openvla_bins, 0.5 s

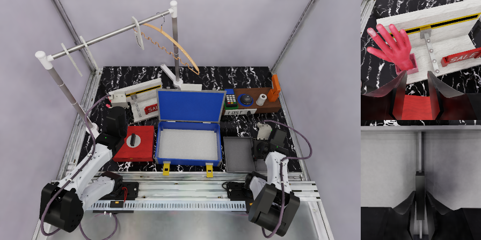R 371 164 971, 1 0 100, 100 1 -1, 13. L -257 -47 909, -11 -67 73, 99 -7 8, 30. Camera 947, 0 -50 -86

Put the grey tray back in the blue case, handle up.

126 123 114 124 126 127 0 128 128 128 128 128 128 90
